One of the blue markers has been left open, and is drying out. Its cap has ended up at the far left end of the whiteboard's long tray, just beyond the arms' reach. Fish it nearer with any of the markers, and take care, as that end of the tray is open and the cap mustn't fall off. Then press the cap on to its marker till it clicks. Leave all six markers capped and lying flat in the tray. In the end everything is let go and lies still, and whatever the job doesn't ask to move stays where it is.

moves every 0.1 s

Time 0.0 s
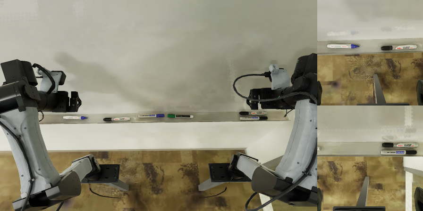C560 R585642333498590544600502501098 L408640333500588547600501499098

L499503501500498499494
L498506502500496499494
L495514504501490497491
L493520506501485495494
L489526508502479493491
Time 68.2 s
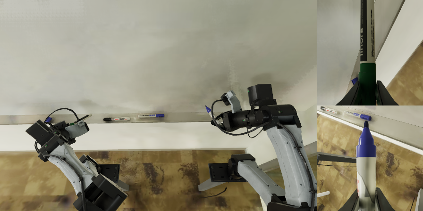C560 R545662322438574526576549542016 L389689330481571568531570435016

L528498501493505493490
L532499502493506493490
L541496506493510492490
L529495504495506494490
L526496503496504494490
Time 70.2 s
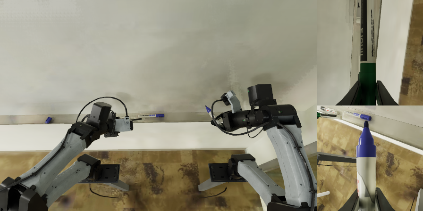C560 R545662322438574526576549542016 L447696337529582549510549413016

L533492517504500494490
L538490518506501493490
L547489518506503492490
L538489518506501492490
L539488518506500492490
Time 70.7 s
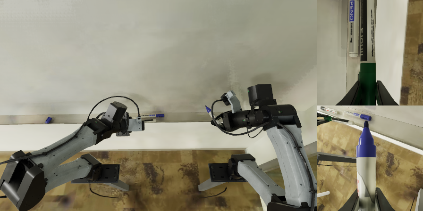C560 R545662322438574526576549542016 L459699339534581547507548412016

L543488518507501491490
L551490517506502491490
L541490517505501492490
L541488517506501492490
L545488517506501491490
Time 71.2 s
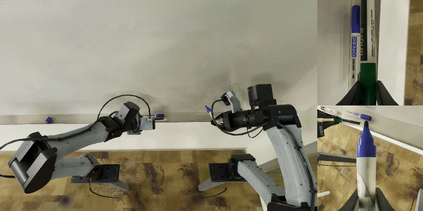C560 R545662322438574526576549542016 L473700341540579546505549413016

L552491515505503491490
L542492514504502492490
L542491514505501492490
L546491513505502491490
L554494513504503491490
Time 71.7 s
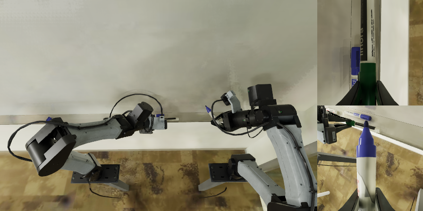C560 R545662322438574526576549542016 L488702343546576545503549413016

L543493512504502492490
L543494513504501492490
L545495513504502492490
L542497513504502493490
L532501514503501494490
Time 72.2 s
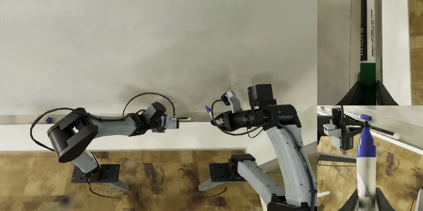C560 R545662322438574526576549542016 L502704345552574544502550413016

L522503516503500494490
L517507518503500495490
L514509519503500496490
L512506518503501496490
L511504517503501496490
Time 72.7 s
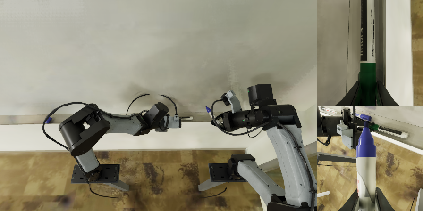C560 R545662322438574526576549542016 L505709348552572545503551414016

L510501513503501496490
L510499510502502497490
L508498508502502498505
L508498507502502498500
L507498507502502498500
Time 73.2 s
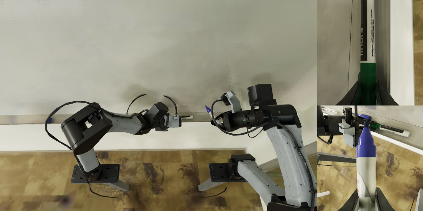C560 R545662322438574526576549542016 L505710349553572545504551414017

L507498507502502498500
L507498507502502498500
L507498507502502498514
L507498507502502498510
L506499506501502499506
L503502502
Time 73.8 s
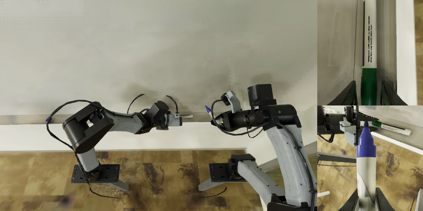C560 R545662322438574526576549542016 L507709351555570546504552415027

L501501502
L500500501
hold
L500498500
L500496499
L498485492
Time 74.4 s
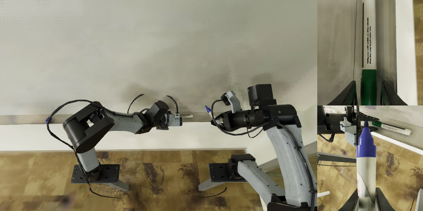C560 R545662322438574526576549542016 L507709351555570545503552415027

L496475486500499500500
L482470485499496499500
L469469486499492498500
L465483489497491500500
L457496491495490502505
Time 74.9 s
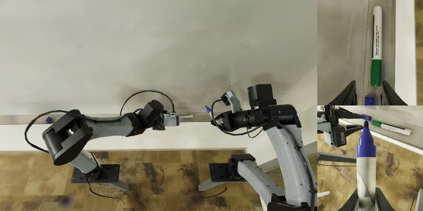C560 R545662322438574526576549542016 L502698346558567547508553415028

L452503496495489502505
L444504498494487502500
L456501498496489501500
L459499498496489500500
L457501497496489499500
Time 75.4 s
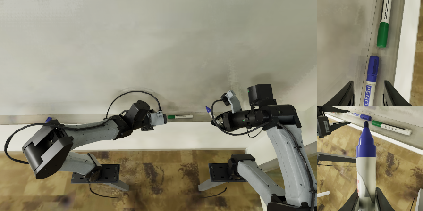C560 R545662322438574526576549542016 L486696346552568552519550416031

L449503497495488500500
L459502495495491500500
L461503494495491499500
L459505493494490499500
L451507493494488499500
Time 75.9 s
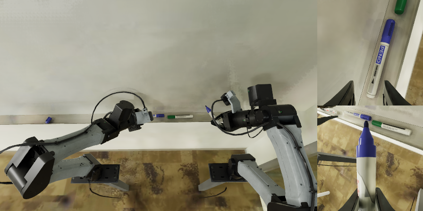C560 R545662322438574526576549542016 L470695347546567558532548418031

L461507493494491499500
L462508492494491499500
L460510492494491499500
L453510492494489499500
L463509491495492500500
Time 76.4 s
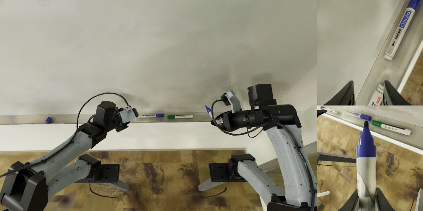C560 R545662322438574526576549542016 L453693348539566564548545425031

L466510490495493500505
L464512490494492499505
L455512492494489499500
L466511491495492499500
L469511490495494499500
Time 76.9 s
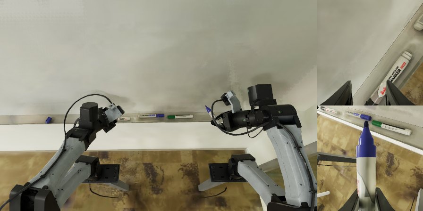C560 R545662322438574526576549542016 L437693348529566569561543433036

L468512490495493498500
L460511491495490498500
L471510491496493498500
L474510491496495497500
L472510492496494497500
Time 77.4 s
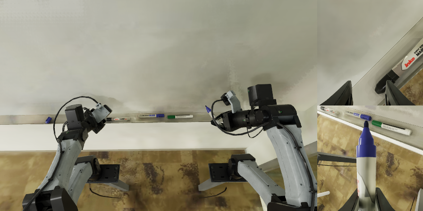C560 R545662322438574526576549542016 L421694348520566572572540443036

L464510493496491496500
L475508493497494497500
L476506495498495497500
L473502498499494497500
L464500500500491497500
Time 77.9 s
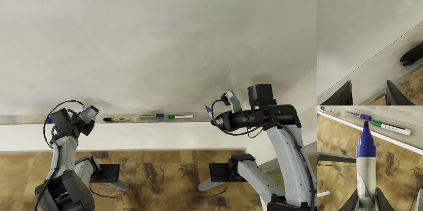C560 R545662322438574526576549542016 L406698346510569572582535454036

L472496502501493498500
L472493505502494498505
L469492506503494499505
L460493507503491498500
L470494506503494499500
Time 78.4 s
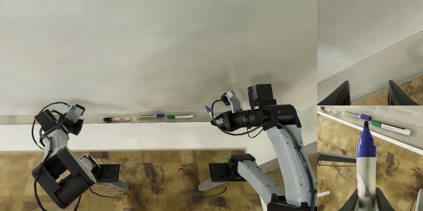C560 R545662322438574526576549542016 L391698346502570571589531467040

L470494507503494499500
L468494507503493499500
L460495508502491498500
L469495506502493499500
L468495507502493499500
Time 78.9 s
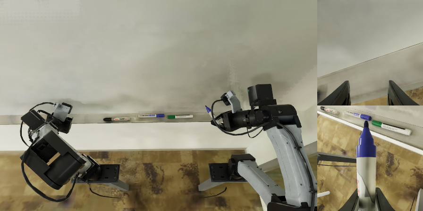C560 R545662322438574526576549542016 L377698347495570572593530478040

L466496507502493498500
L459498508502491497500
L468497506502492498500
L471497506502493498500
L473497505502493497500
